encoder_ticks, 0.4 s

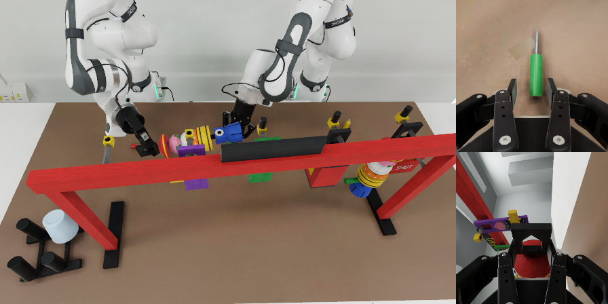R joints 5 -10 0 -153 143 118 -62, 558 -233 224, 80 60 4, -4 12 -99, 46. L joints -62 6 20 -143 78 181 100, 377 10 25, 43 -32 -85, -61 -79 -2, 40. Camera 1047 -42 876, -58 3 -81, 3 100 2
2102,1939,2050,309,3679,3391,1347,46,1347,2115,2272,426,2938,4108,3190,40

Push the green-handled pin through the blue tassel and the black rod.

2102,1939,2050,309,3679,3391,1347,7,1329,2155,2292,462,2990,4128,3125,0
